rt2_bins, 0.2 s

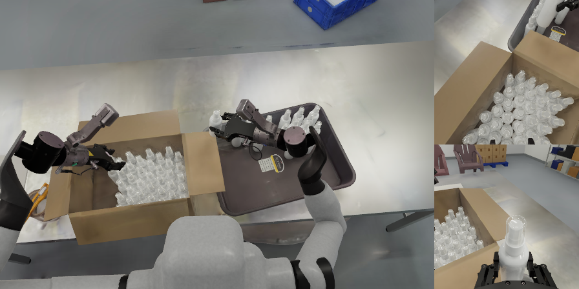R 465 -50 319, 49 82 -31, 87 -49 8, 38. L 374 262 322, 30 -38 -87, -78 -63 0, 49. Camera -39 -18 1206, 44 -3 -90, -8 -100 -1

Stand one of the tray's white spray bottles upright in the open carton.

0 138 171 136 123 123 140 255 133 117 128 126 126 130 80
